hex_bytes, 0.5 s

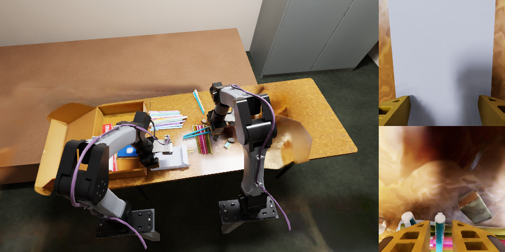R 92 827 499, -16 98 -8, 28 -3 -96, 16. L -156 812 359, 31 95 2, 9 -1 -100, 60. Camera 854, -2 85 53, 100 2 0

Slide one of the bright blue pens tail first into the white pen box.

80380980680080A801E2A80080080080080080059B
